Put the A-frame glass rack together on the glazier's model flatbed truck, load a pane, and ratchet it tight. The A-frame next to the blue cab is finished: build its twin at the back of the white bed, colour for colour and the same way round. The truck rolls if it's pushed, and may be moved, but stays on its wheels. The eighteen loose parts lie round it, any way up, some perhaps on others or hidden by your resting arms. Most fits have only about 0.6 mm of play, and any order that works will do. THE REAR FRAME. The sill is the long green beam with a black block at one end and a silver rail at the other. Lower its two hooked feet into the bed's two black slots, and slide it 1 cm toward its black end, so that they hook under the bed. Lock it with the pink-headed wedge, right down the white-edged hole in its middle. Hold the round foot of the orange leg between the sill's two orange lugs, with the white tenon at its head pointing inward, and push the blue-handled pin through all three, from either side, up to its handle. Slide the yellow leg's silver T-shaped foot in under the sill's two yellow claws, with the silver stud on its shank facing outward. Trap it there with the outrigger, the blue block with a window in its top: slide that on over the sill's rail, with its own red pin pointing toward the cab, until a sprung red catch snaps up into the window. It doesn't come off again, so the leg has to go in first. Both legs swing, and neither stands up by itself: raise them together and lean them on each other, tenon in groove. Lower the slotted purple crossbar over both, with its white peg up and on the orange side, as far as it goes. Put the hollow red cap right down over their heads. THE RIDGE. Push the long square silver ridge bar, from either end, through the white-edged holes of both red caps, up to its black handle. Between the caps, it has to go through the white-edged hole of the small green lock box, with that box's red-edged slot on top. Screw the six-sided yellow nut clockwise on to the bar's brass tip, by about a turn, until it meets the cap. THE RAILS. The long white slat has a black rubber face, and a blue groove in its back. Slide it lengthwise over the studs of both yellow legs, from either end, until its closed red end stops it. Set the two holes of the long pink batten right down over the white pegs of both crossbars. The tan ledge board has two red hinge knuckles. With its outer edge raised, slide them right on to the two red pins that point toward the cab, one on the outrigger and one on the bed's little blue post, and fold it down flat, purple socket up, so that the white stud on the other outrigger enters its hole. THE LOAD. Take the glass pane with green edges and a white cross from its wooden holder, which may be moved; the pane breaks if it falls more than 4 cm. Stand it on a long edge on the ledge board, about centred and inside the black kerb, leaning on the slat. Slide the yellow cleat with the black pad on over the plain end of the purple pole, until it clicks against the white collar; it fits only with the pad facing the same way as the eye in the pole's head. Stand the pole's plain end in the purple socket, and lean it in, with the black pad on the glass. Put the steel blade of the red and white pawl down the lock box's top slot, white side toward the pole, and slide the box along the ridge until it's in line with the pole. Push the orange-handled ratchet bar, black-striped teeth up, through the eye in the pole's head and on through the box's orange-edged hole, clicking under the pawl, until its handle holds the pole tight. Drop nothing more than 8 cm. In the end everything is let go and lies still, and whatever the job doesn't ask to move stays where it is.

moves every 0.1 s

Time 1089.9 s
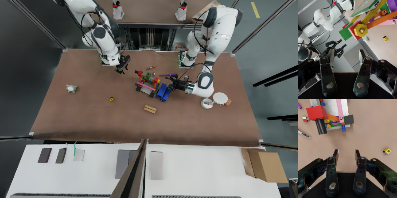C572 R444684373515599499443508419040e363595469 L532680350412523541492579439050e618607424

R448495481499512506500 L502478508483499495500
R448495481499513506500 L503478508483500495500
R447495481499513506500 L503478508483500495500
R448496481498513506500 L503478508483500494500
R448495480498513506500 L501477510482501494500
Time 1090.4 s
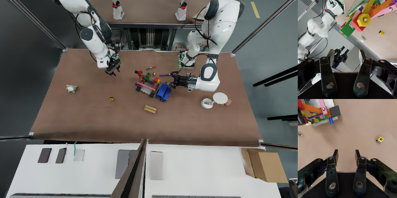C572 R429682368512599500434508425040e360595471 L532672350414535537494566425050e619602432

R447495481498514507500 L499476512481501494500
R452496483499513506500 L499479513483501495500
R455495483499512506500 L494486521481502495500
R456495482499511506500 L491493528479504494500
R460494483498511507500 L488506533477505493500
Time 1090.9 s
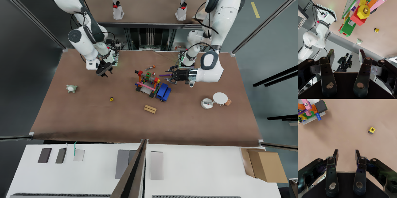C572 R412681363509600500425507434040e358595472 L530665354419550530493543410050e620598444

R464494483498510507500 L486514536476506493500
R470493484498509506500 L488522536476507493500
R473493485498508506500 L490526535476508493500
R479494487498507505500 L492527533477509493500
R485495489498505505500 L492527532477509493500
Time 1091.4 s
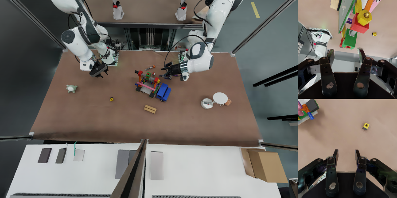C572 R404680361508600500421506439040e357595472 L523673365427565522484515402050e621596455

R489496491498504505500 L492527532477510493500
R490496492498504505500 L492527532477511493500
R490496492498504505500 L492527533478511493500
R490496492498504505500 L493526533478512493500
R493497493498503504500 L493526533479513493500
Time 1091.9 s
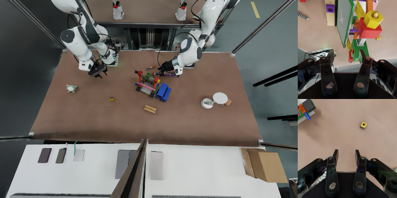C572 R402679360505600499420504440040e357595472 L517683374436575514470492405050e621595461

R496498495499502503500 L494526532479513493500
R499500497 L494526531479514493500
R501501498 L494527531480514493500
R502502499 L494527531480515493500
R502502499 L493527531481515493500
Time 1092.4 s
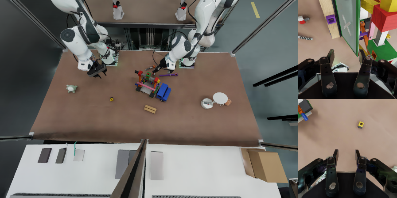C572 R401678359503600497419501442040e357595472 L511695386446584504448471420050e620595465

R501502499 L493527531481516492500
R501502498 L493527530481516492500
R500502498 L492528529482517492500
R500502498 L491529528483517493500
R500501498 L489531527483518492500
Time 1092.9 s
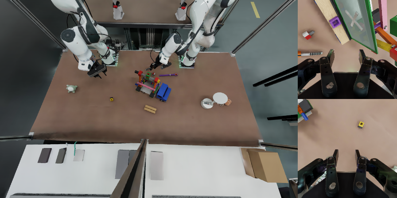C572 R401679359503600498419501442040e357595472 L507705397455589495428461443050e618595467

R501501498 L488533525484518492500
L486534525485518492500
L485535526486517492500
L485535527486516492500
L485534528487516492500
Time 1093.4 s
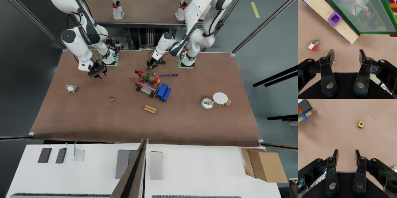C572 R401679358503600498419501442040e358595471 L501716408464592486411462474050e612596463

L488535528488516493500
L491535527488517493500
L498536525489517492500
L504537524489516492500
L511536523490516492500
